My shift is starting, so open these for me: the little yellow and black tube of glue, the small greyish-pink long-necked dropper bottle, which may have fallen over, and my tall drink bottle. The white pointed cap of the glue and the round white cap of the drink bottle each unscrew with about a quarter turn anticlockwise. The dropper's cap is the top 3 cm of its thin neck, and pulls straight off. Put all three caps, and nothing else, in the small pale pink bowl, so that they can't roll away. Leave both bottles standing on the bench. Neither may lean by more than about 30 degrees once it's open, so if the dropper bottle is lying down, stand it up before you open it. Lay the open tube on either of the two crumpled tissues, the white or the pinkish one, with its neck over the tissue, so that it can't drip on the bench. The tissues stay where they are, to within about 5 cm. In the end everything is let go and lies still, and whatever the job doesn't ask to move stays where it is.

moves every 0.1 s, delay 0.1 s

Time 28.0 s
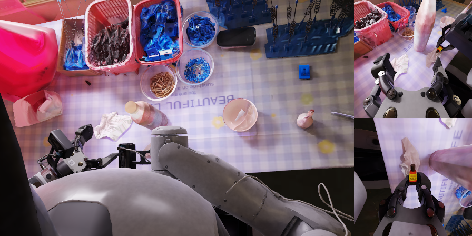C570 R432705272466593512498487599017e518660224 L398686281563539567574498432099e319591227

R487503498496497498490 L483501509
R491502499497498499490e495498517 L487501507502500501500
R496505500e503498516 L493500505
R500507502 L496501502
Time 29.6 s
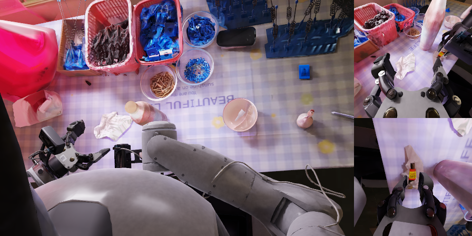C570 R428711272467594507495491600029e518658236 L392686283563538568573501432099e319591228

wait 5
R501487499498504498500 L504501500501500499500
R503474498497508497500 L508503500
R502464497497509498500 L512503500501501498500
R513464503500508494500e527450598 L512503500
R518465508501508493500e517442586 L512503500502501498500
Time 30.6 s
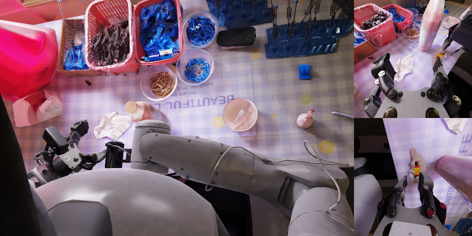C570 R429699267472596502510501599029e521651251 L396688284564536568573500431099e320594227

R511478509503503496500 L508502500
R509477511502504496500 L507502500
R510472506498509495500e499459537 L508503500501500499500
R509463512499510496500 L511503500
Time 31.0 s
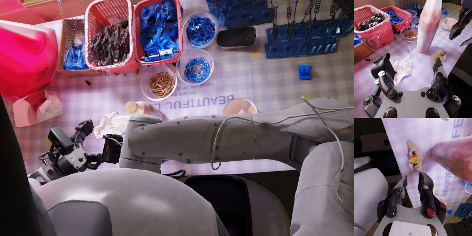C570 R434688269478598503521502598029e525635272 L399688284565533568572500431099e320597226

R506476511501505497500 L507502500501500499500
R505477512501505497500e498466521 L507502499502501499500
R506473513499509496500e496458523 L509504499
R505465521501511496500 L511504499501501499500
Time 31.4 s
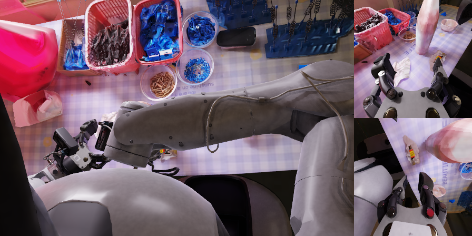C570 R437678273484599503532503595029e524621282 L402690284566532568572501430099e321600225

R502478515501506498500 L507502499
R499479517500507498512 L507503499501500499500
R499475519498511496512e491462512 L510504499501500498500
R498469525500512496508e490456512 L511505499501501498500
